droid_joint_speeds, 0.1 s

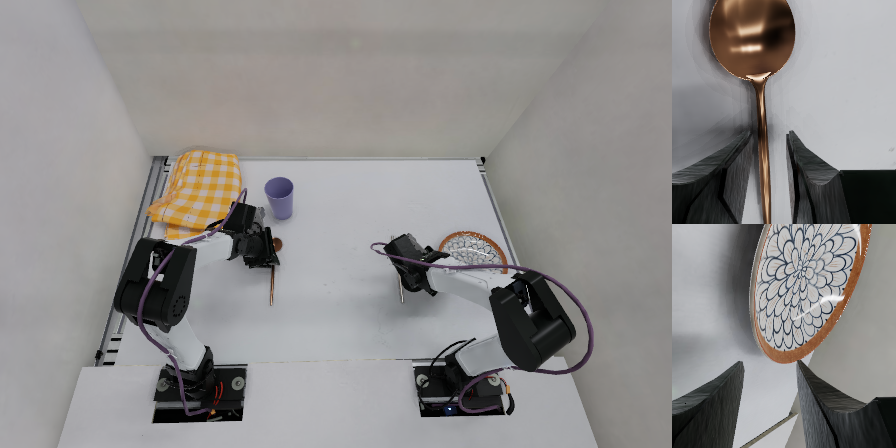R joints 30 80 38 -32 48 -11, 247 -312 70, 51 -55 -66, 35 -57 75, 36. L joints -14 97 48 -11 14 -24, 325 164 22, 41 -36 -84, 0 -92 40, 26. Camera -192 15 950, 57 -3 -82, -2 -100 2

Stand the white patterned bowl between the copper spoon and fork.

[-0.02, -0.03, -0.02, 0.05, 0.03, -0.05, 0.63, -0.01, 0.00, 0.00, 0.00, 0.00, 0.00, 0.73]
